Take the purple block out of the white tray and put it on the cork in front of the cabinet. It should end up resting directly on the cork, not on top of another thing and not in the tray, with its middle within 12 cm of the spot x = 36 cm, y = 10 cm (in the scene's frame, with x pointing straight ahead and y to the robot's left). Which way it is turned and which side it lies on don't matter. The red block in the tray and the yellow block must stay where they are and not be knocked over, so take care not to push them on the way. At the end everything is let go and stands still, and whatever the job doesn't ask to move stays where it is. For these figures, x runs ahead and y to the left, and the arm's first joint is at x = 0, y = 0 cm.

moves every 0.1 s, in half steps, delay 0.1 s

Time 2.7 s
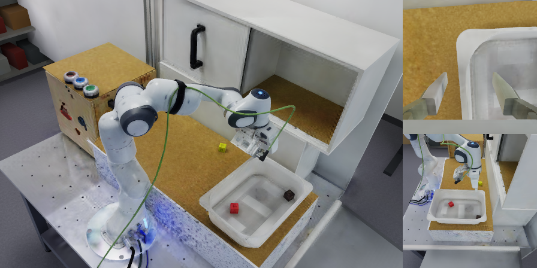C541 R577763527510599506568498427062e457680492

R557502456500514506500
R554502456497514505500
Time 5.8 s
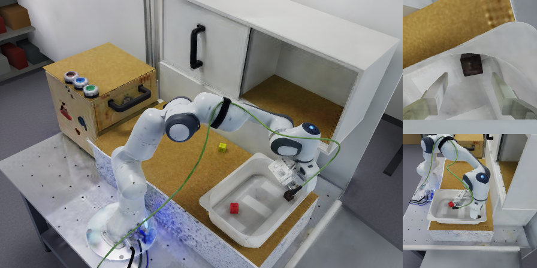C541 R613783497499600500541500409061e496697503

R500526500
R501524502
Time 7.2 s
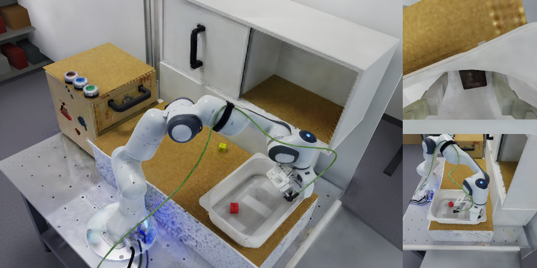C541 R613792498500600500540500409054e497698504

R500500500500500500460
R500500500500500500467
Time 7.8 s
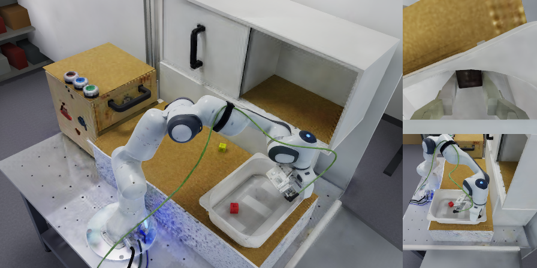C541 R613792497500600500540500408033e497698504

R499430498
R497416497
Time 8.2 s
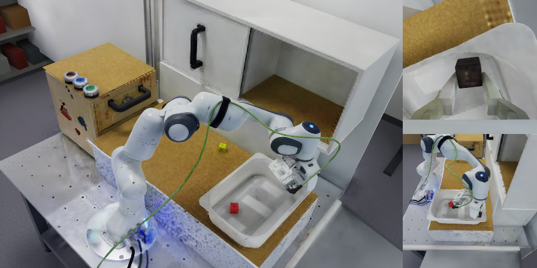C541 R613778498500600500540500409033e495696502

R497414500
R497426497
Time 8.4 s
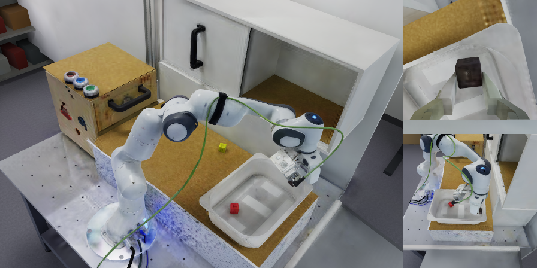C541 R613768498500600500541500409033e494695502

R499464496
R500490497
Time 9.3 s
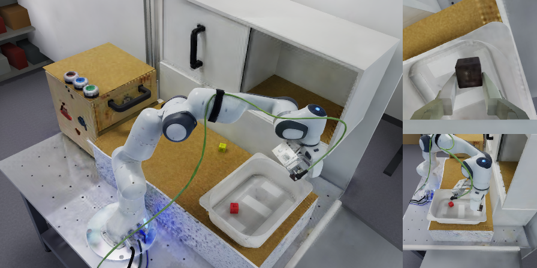C541 R613761498500600500540500408033e493695501

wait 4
R481498511
R463498524
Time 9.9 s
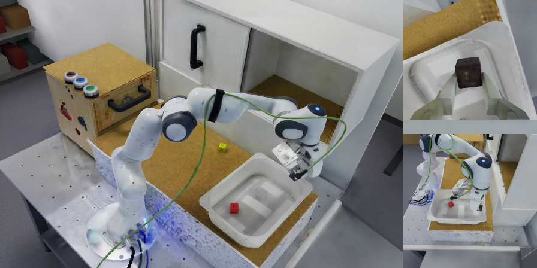C541 R612761498499600500540500408033e492694501

R446496536
R444498536
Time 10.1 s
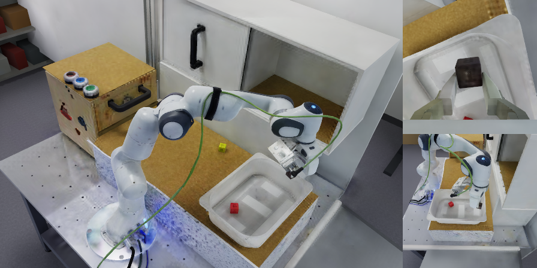C541 R608760501499600500540500408033e489692501

R442502534
R441500535
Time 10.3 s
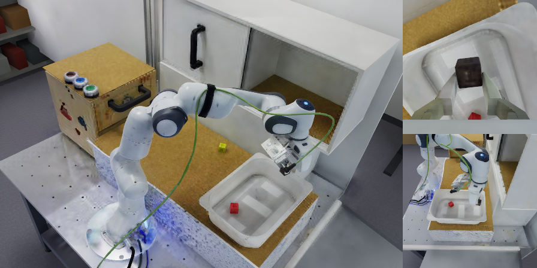C541 R602760504499600500540500408033e483688501

R442500537
R444500536
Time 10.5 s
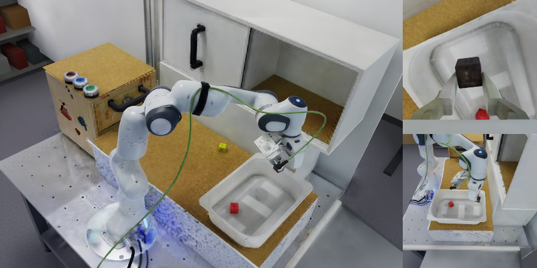C541 R596760508499600500540500408033e477686500

R444502536
R444502536
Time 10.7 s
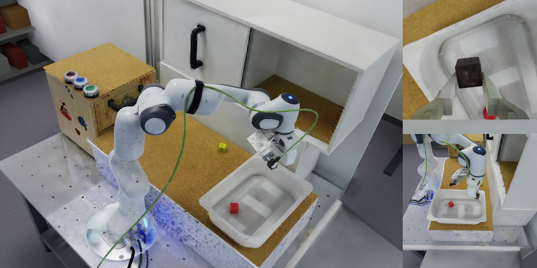C541 R590760512499600500540500408033e472683498

R442502537
R444502536
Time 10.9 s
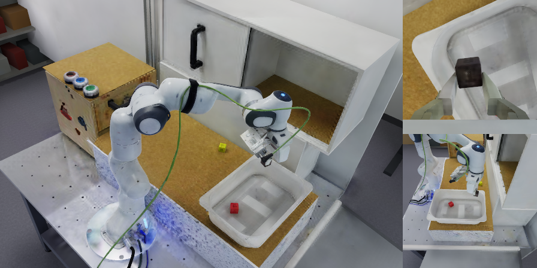C541 R584760516499600500540500408033e467682496

R444504536
R444502536
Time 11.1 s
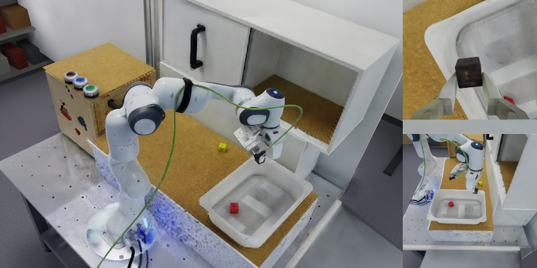C541 R578760520499600500540500408033e462681494

R444502536
R444502536
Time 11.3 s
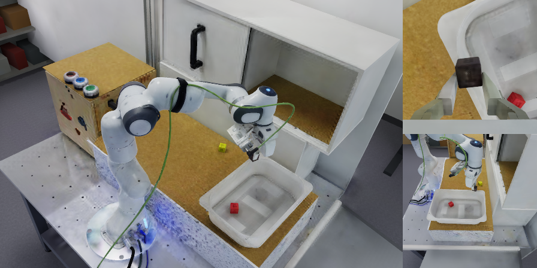C541 R572760523499600500540500408033e457680492

R444504536
R444504536
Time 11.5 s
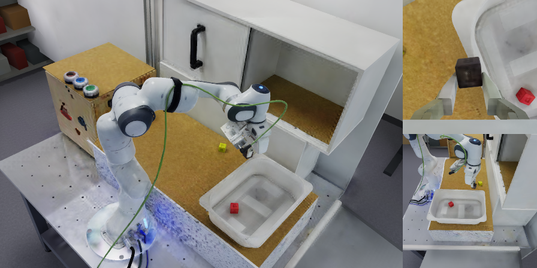C541 R564761528499600500540500408033e452679490

R444504536
R444504536
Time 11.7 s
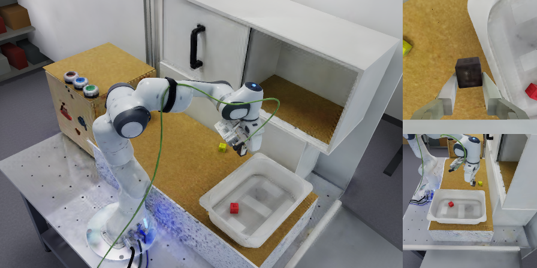C541 R559761531499600500540500408033e449679488

R444506536
R445506537
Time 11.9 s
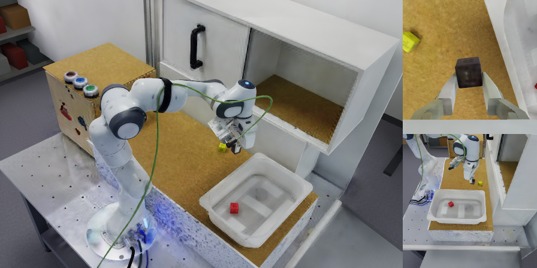C541 R552762535499600500540500408033e444679486

R445506537
R445506537
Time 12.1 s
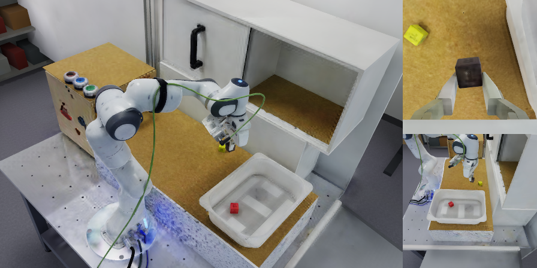C541 R547762538499600500540500409033e442679485

R444508536
R444508536
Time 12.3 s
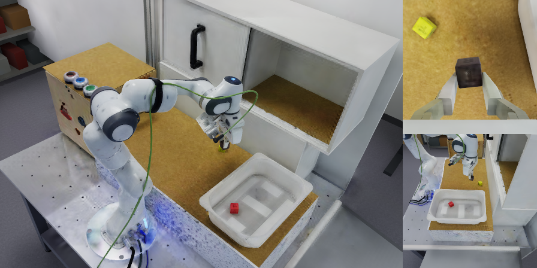C541 R541763542499600499540500409033e439680483

R443508538
R443508538
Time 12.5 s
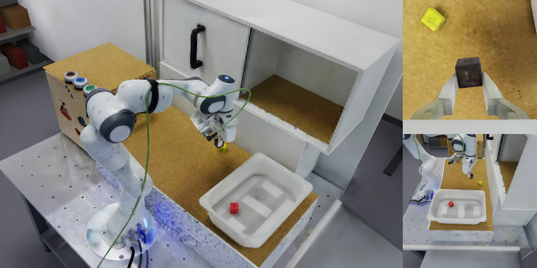C541 R534764546499600499540500409033e435680481

R443510538
R445512537
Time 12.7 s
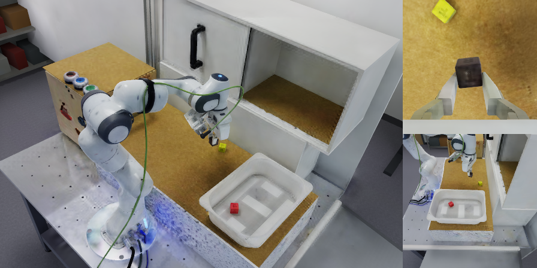C541 R529765549499600499540500409033e434681480

R443512538
R443512538
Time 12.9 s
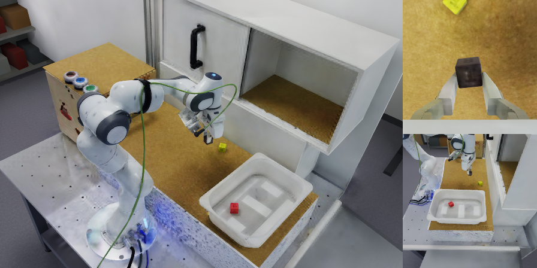C541 R523766553499600499540500409033e432681479

R443512538
R445514537
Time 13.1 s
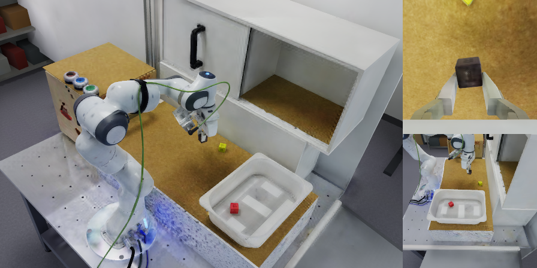C541 R517768557499600499540500409033e430682478

R445518537
R445518537
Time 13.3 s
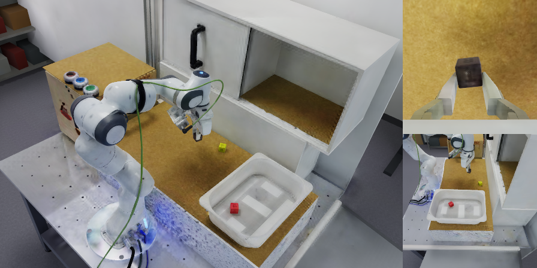C541 R511769560499600499540499409033e429682477

R445520537
R448520537
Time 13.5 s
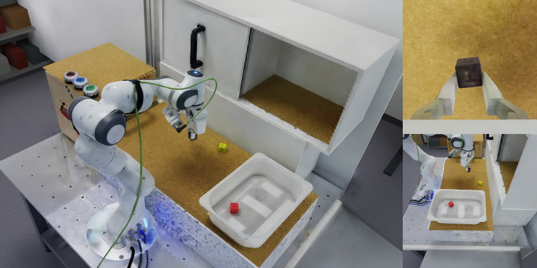C541 R506771564500600499540499409033e428682477

R448526537
R449528536
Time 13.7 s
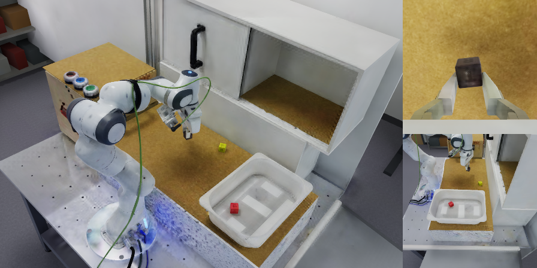C541 R500774568500600499540499409033e427683476

R451536535
R457538532
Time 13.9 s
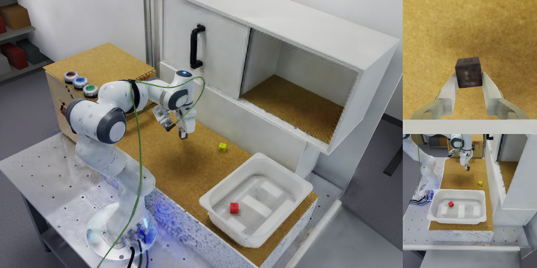C541 R495777571500600499540499409033e427683477

R476526521
R485526516
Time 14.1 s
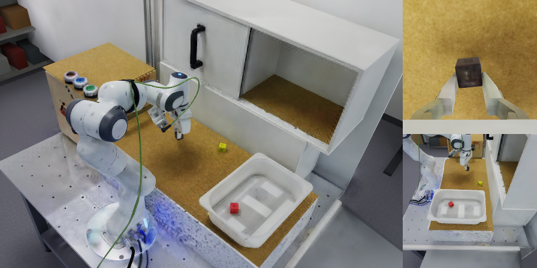C541 R490781573500600499540499409033e427682477

R488526513
R483534514
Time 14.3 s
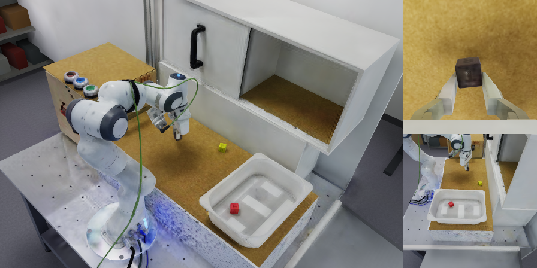C541 R489783574500600499540499408033e428682478

R491520511
R498514507
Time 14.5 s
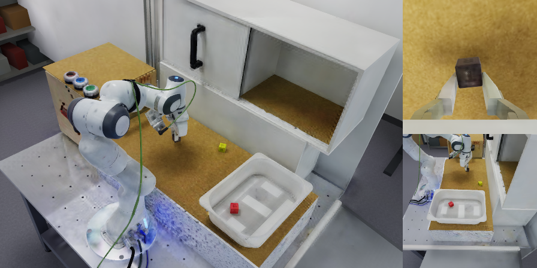C541 R487786575500600499540499409033e429682479

R500516506
R500520506
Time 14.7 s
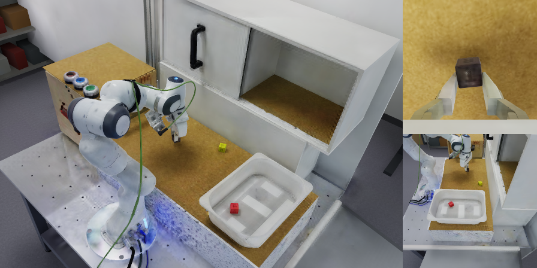C541 R487787575500600499540499408033e429682480

R500516506
R500510506
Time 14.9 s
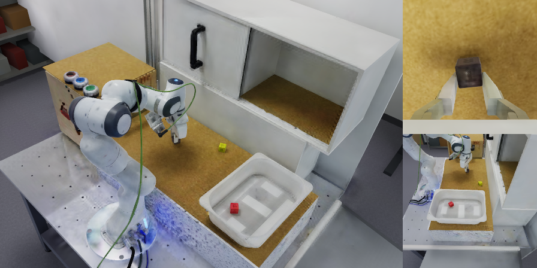C541 R487789575500600499540499409033e430681481

R498512504
R498514504
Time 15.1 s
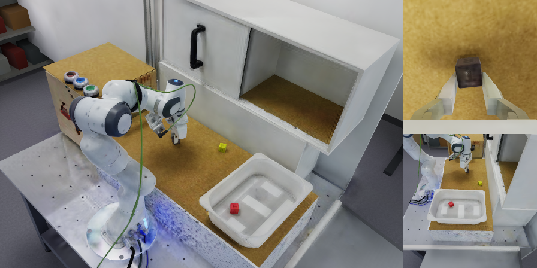C541 R487790576500600499540499409033e430681481

R501514504
R501508504
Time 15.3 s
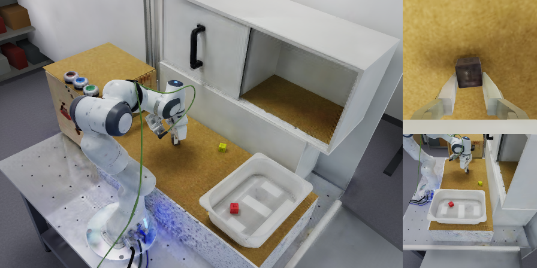C541 R487792575500600499540499409033e430681482

R501502504
R501498504
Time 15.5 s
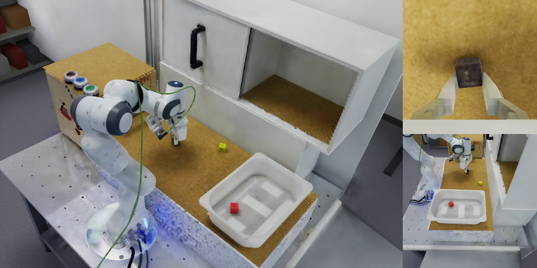C541 R487793576500600499540500408033e431681482

R501498504
R501498504
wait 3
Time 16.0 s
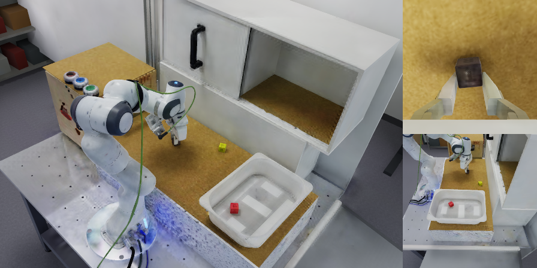C541 R487792576500600500540500408033e431681482

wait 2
R500500500500500500522
R500500500500500500522
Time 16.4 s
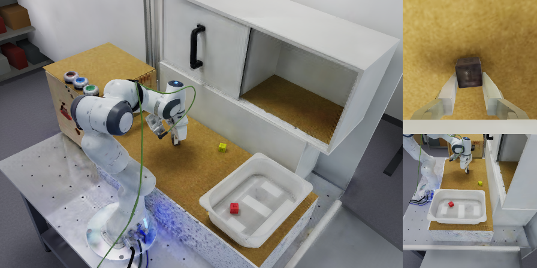C541 R487792576500600500540500408034e431681482

R500500500500500500518
hold
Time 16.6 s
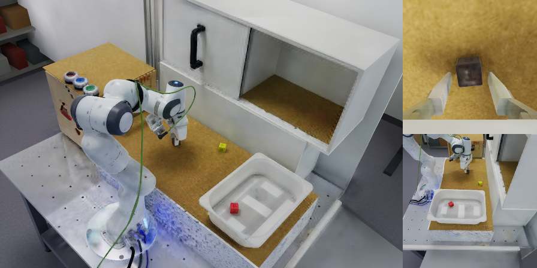C541 R487792576500600500540500408052e431681482

hold
hold
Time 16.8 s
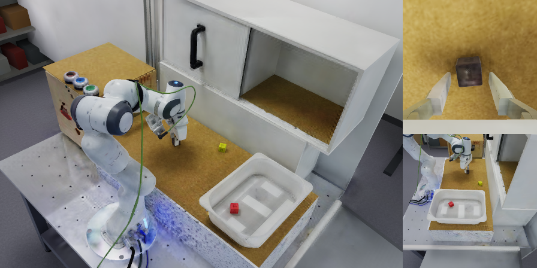C541 R487792576500600500540500408053e431681482

hold
R500478500500500500526
R500456500500500500526
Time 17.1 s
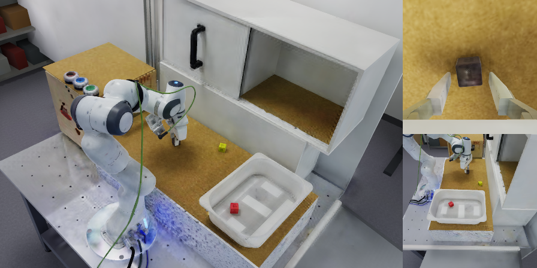C541 R487792576500600500540500408059e431681482

R497422497500500500514
R498404494
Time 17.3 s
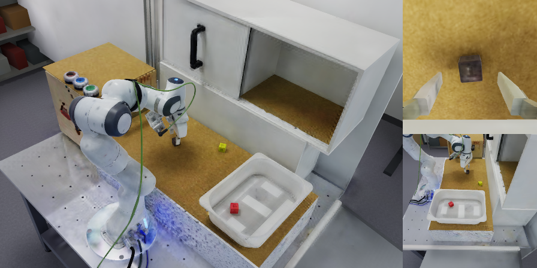C541 R487784577500600500540500408079e428682479

R499406496
R500416497
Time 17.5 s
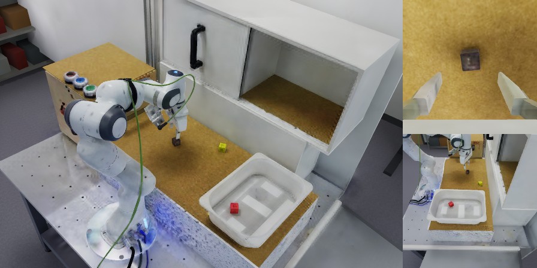C541 R487774576500600501540501408079e426683476

R502458496
R502488496
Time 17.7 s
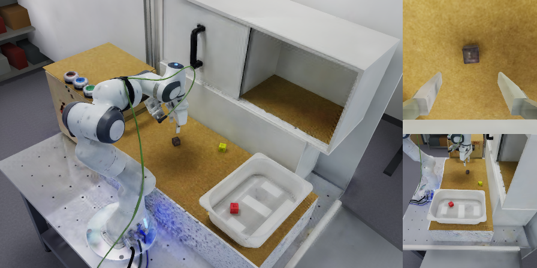C541 R487768577500600500540500408079e425683475

R502508496
R502504499
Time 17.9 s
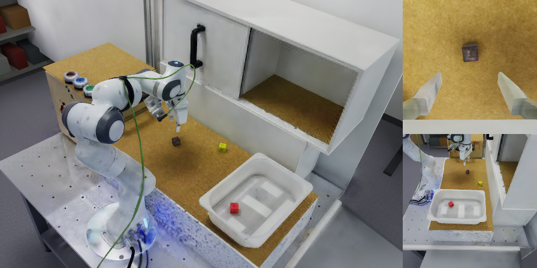C541 R487768576500600500540500408079e425683475

hold
hold
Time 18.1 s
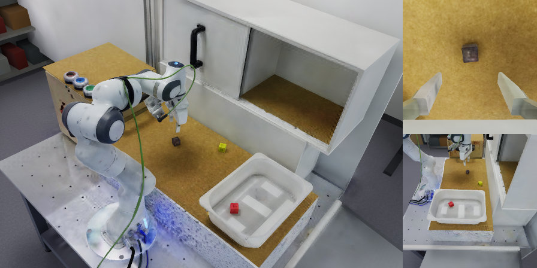C541 R487769576500600500540500408079e425683475

hold
hold
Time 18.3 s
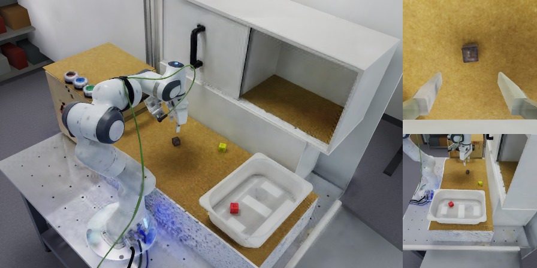C541 R487769576500600500540500408079e425683475

hold
hold
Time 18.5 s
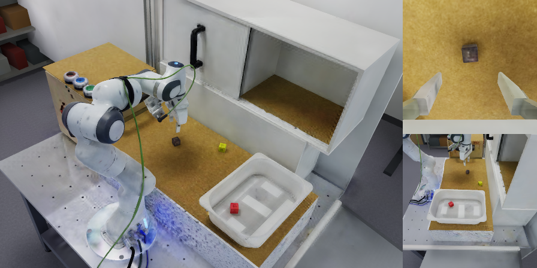C541 R487769576500600500540500408079e425683475

hold
hold
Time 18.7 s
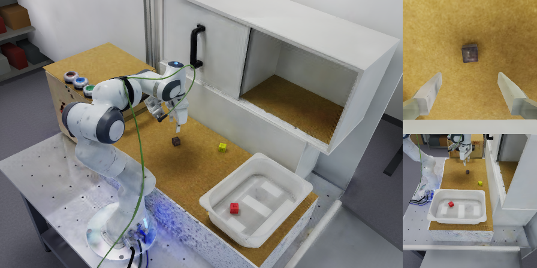C541 R487769576500600500540500408079e425683475

hold
hold
